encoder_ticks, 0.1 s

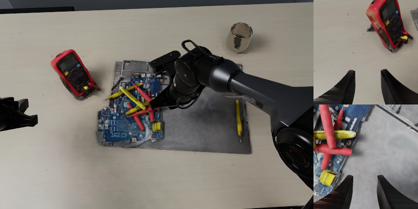R joints 41 110 -73 2 49 10, 323 -69 77, 18 9 -98, 39 -92 -1, 28. L joints 19 61 -34 -51 38 67, 286 311 166, 72 -14 -68, -19 -98 0, 29. Camera -18 -3 715, 46 -2 -89, -4 -100 0
2516,3296,1217,2066,2601,2166,28,2263,2739,1661,1471,2481,2806,29

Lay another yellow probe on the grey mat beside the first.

2551,3369,1094,2073,2649,2129,28,2263,2739,1661,1471,2481,2806,29
